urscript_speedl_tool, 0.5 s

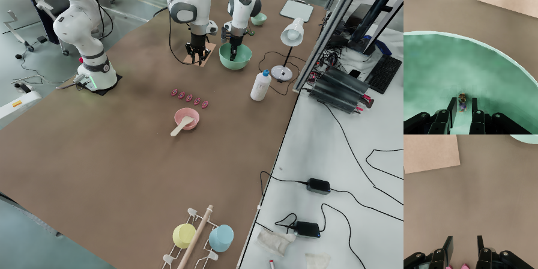R 22 751 999, 0 100 0, 90 0 -43, 37. L 244 850 1178, -1 100 1, 8 -1 100, 24. Camera 883, 5 82 57, 100 -6 0

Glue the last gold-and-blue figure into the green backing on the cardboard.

speedl(in_tool([0.000, 0.000, 0.000, 0.00, 0.00, 0.00]), a=5) # right
rq_move(148) # right
speedl(in_tool([0.001, 0.001, 0.015, 0.00, 0.00, 0.00]), a=5) # left
rq_move(185) # left
